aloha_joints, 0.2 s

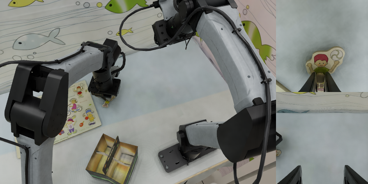R joints -9 67 74 -64 -5 -7, 283 -259 258, 56 0 -83, -1 -100 0, 50. L joints -44 125 93 -58 0 -9, 298 -53 22, 1 0 -100, -57 -82 -1, 11. Camera -120 11 709, 48 -22 -85, -41 -91 0
[-0.764, 2.174, 1.625, -1.017, -0.006, -0.151, 0.12, -0.150, 1.162, 1.295, -1.111, -0.083, -0.120, 0.51]

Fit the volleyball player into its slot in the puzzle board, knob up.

[-0.717, 2.055, 1.582, -1.010, -0.003, -0.145, 0.00, -0.150, 1.162, 1.295, -1.111, -0.083, -0.120, 0.51]
